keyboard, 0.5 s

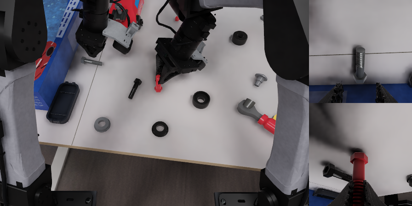R 13 504 390, -45 87 -19, 50 7 -86, 12. L -166 492 483, -24 97 5, -19 0 -98, 36. Camera 555, -1 85 53, 100 1 0

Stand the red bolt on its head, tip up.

R> x12 L> f1 s1
